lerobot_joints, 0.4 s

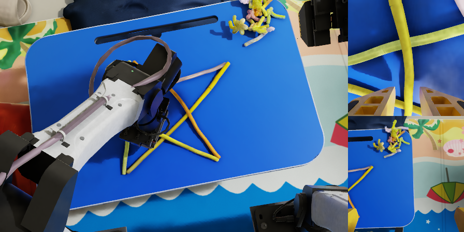R joints -12 76 97 -84 -5 -11, 269 -271 303, 46 -1 -89, 1 -100 1, 94. L joints -39 99 59 -51 1 -100, 222 52 23, -2 1 -100, 88 -47 -2, 23. Camera 5 2 847, 28 -1 -96, -15 -99 -4
{"right_j1.pos": -12.0, "right_j2.pos": 75.8, "right_j3.pos": 97.3, "right_j4.pos": -84.3, "right_j5.pos": -4.9, "right_j6.pos": -10.9, "right_grip.pos": 100, "left_j1.pos": -38.9, "left_j2.pos": 99.4, "left_j3.pos": 59.3, "left_j4.pos": -51.3, "left_j5.pos": 0.9, "left_j6.pos": -100.2, "left_grip.pos": 24}

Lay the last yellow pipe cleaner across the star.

{"right_j1.pos": -12.0, "right_j2.pos": 75.8, "right_j3.pos": 97.3, "right_j4.pos": -84.3, "right_j5.pos": -4.9, "right_j6.pos": -10.9, "right_grip.pos": 100, "left_j1.pos": -36.6, "left_j2.pos": 94.4, "left_j3.pos": 66.0, "left_j4.pos": -61.2, "left_j5.pos": -1.2, "left_j6.pos": -94.3, "left_grip.pos": 69}
